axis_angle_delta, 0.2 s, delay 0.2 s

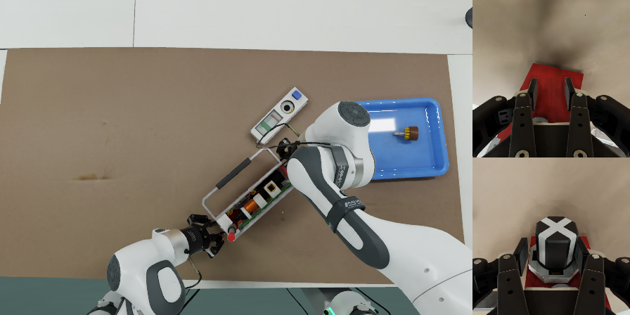R 504 -168 47, -24 22 -95, -73 -68 3, 53. L 310 43 47, 15 -60 -79, 76 58 -30, 37. Camera 440 -9 867, 11 1 -99, 1 -100 0

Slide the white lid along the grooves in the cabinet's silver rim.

right position: 0.2 -0.5 0.0; rotation: -0.26 0.00 -0.96 0.6; gripper: 5.3
left position: 0.2 -0.5 0.5; rotation: -0.90 -0.28 -0.32 0.7
